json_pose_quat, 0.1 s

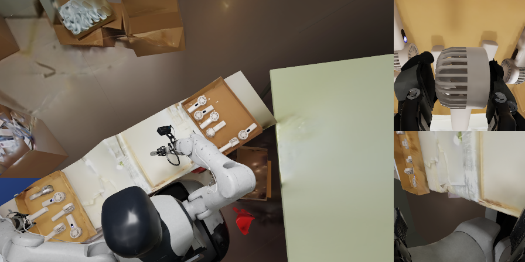R 328 -154 274, 32 67 -67, 0 -71 -71, 119. L 341 671 144, 0 5 -100, 99 14 0, 53. Camera 102 -268 1490, 19 -9 -98, -47 -88 -1
{"right": {"position": [0.328, -0.154, 0.274], "rotation": [0.377, -0.911, 0.065, -0.150], "gripper": 0.119}, "left": {"position": [0.341, 0.671, 0.144], "rotation": [0.019, -0.656, -0.754, -0.019], "gripper": 0.053}}

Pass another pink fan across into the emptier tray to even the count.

{"right": {"rotation": [0.378, -0.911, 0.064, -0.150], "gripper": 0.120}, "left": {"position": [0.340, 0.676, 0.143], "rotation": [0.023, -0.653, -0.757, -0.022], "gripper": 0.012}}
